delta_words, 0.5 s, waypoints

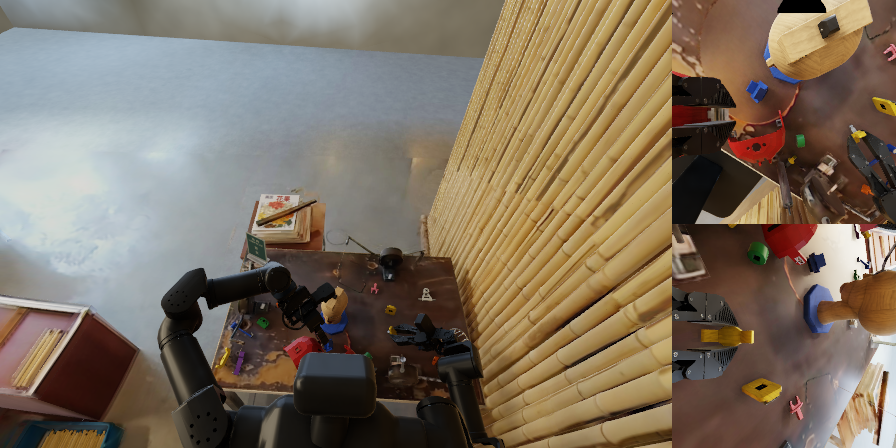R 261 1238 509, -63 69 37, 51 1 86, 25. L -23 1108 433, 27 96 -12, 55 -25 -79, 17. Camera 1261, 2 75 66, 100 -2 0

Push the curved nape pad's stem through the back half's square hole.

R left 18 up 84 near 10 tipaway 4 ccw 3 tipleft 5 close 25 L right 90 up 121 away 12 tipnear 12 ccw 9 tipright 25 close 17
